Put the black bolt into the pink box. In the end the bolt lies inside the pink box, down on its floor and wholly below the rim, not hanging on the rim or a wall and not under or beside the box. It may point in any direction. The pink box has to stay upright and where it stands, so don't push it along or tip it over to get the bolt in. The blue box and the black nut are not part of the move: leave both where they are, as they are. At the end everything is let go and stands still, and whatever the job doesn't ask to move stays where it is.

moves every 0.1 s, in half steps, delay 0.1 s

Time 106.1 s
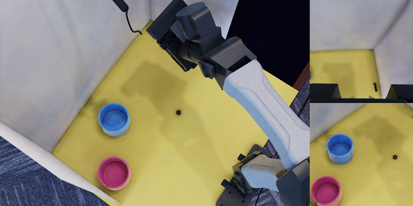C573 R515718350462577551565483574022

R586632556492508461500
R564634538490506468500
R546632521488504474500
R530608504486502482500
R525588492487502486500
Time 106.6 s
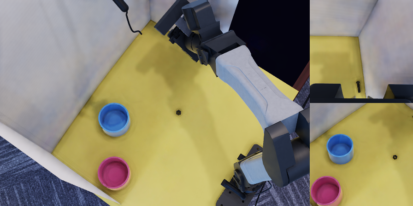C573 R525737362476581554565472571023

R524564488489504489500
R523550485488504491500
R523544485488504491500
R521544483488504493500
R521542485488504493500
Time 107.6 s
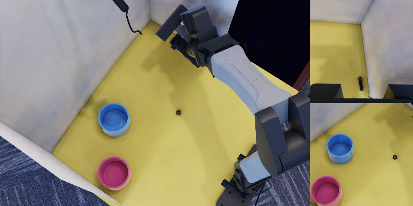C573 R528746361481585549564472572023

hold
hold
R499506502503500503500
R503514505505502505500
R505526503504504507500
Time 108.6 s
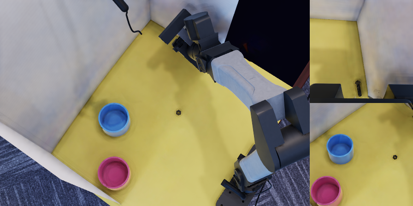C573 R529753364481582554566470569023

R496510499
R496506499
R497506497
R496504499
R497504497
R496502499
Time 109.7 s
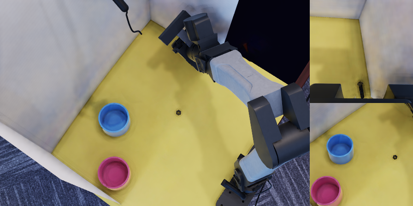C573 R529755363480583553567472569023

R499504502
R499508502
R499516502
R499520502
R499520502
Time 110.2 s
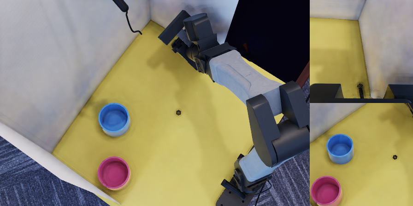C573 R528756364480582553567472569023

R500518500
R500512500
R501510498
R501506498
hold
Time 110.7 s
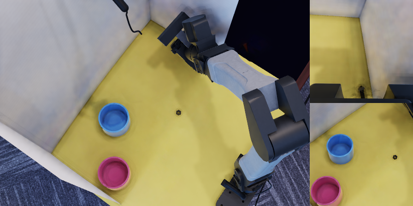C573 R528759365480582553567472569023

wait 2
R500504500500500500494
R500508500500500500494
R500506500500500500494
R501506496
hold
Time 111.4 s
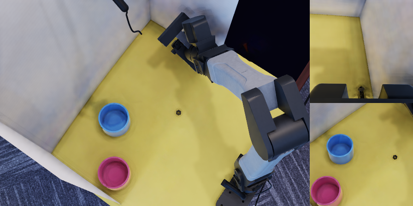C573 R528760365480582553567472569012

hold
hold
hold
R500502500500500500490
R500502500500500500490
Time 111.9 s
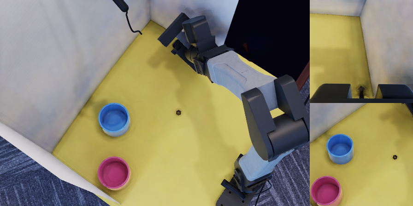C573 R528760365480582553567472569008

R500500500500500500494
R502500501500500500494
R502500501500500500494
R490462499505500503494
R476422498511498507494
R455408461504496509494
R431394440502492515494
R410394420499490518494
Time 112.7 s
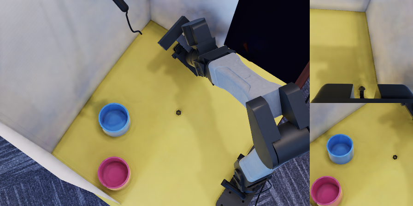C573 R527757357480585548566476571006

R404402410494492521494
R404410402490492522494
R405414398488492522494
R404416396486492523494
R403418391483492524494
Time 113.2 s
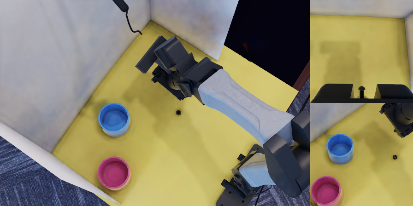C573 R513746334473591533560489580006

R402432387478492519494
R403446381474492514494
R402446379472492513494
R404450377470492513494
R407448374469492515494
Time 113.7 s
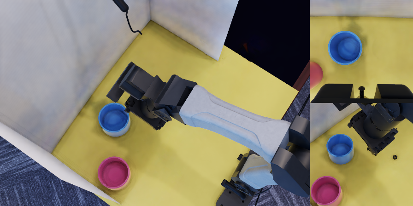C573 R497739309468594513552506585006

R408446370469490515494
R409448366468488512494
R410452364466488510494
R430484388472490505494
R451516412477494502494
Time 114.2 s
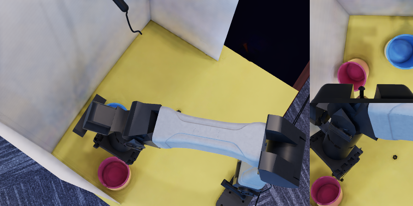C573 R481735284466594491542524587006

R468526448485498502494
R483526471491500502494
R497514481
R500504485
R497496487
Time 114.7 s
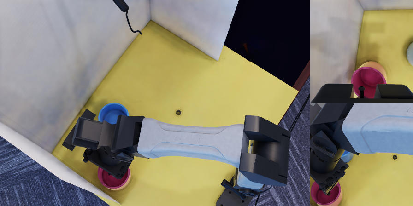C573 R476740277466593484542530586006

R497494487
R497494487
R497494487
R497494489
R498494493
R499494498
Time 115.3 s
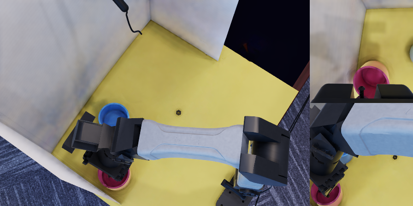C573 R476740275466592483541531586006

R498496499
R498496499
R498496501
R498496499
R498496501
R498496501
R498496501
R498496501
R498496501
R498496501
R498496501
R498496501
R498496501
R498496501
R498496501
R498496501
R496506501
R493516502
R489534503
R493556504499498498494
R503576503496498491494
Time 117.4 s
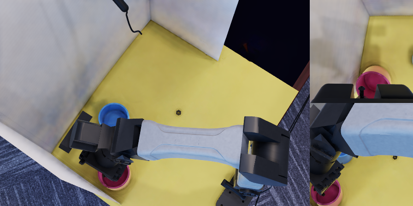C573 R472740276460590484539533586006

R516592500496498484494
R521586499496498484494
R520572501497498487494
R518558501499498487494
R520550501499498487494
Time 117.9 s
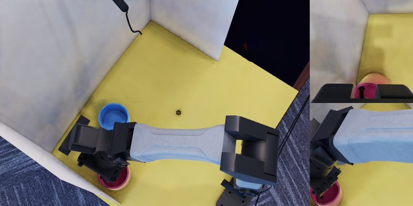C573 R470750275461590483539534586006

R520542501499498489494
R522538502499500489494
R522536502499500489494
R522534502499500489494
R522534502499498489494
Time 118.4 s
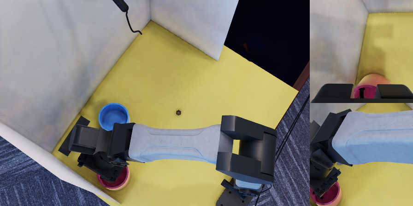C573 R470751275461590482539533586006

R522534502499498489494
R518528501499500489494
R512516503
R503504503
hold
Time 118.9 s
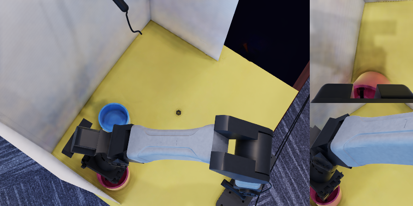C573 R472755275465592482540532586006

hold
hold
R502500501500500500514
R502500501500500500510
R502500501500500500509
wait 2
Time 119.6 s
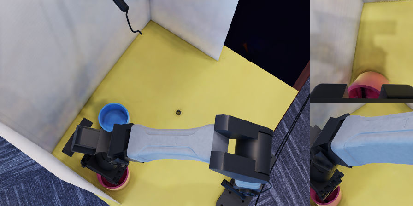C573 R472755275465592482540532586014

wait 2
R489466501502500509500
R479434503502500515500
R483410502504500518500
R477386502505500522500
R479370501505500522500
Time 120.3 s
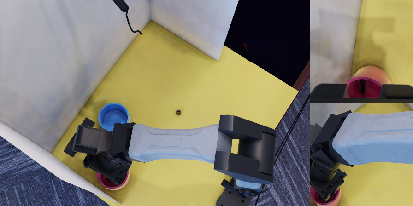C573 R475751275467593481541531586014

R484366500503500519500
R495372509504500518515
R501378519504500518515
R500400523504500518506
R496420522503498519500
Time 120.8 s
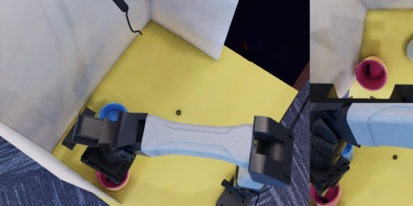C573 R478732276466592482541532585031

R497466510502498509500
R499502502500498500500
R496504499
R496502499
R496502499
R496502499
R496502499
R496502499
R496502499
R496502499
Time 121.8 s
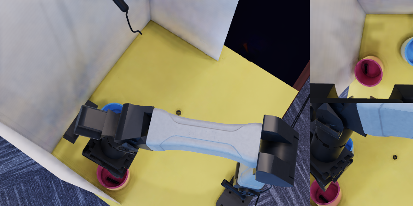C573 R478729278465592482540532586031

R496500499
hold
hold
hold
hold
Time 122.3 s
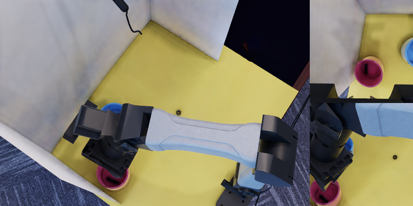C573 R478730278465592482540532586031

hold
hold
hold
hold
hold
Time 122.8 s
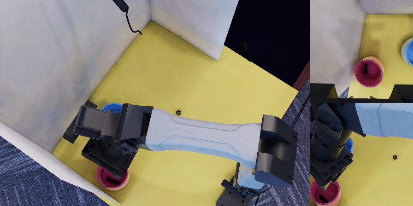C573 R478729278465592482540532586031

hold
hold
hold
hold
hold
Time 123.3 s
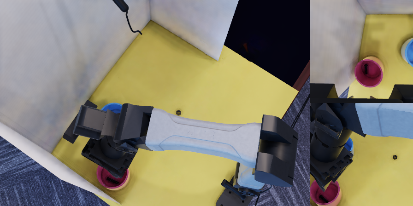C573 R478729278465592482540532586031

done
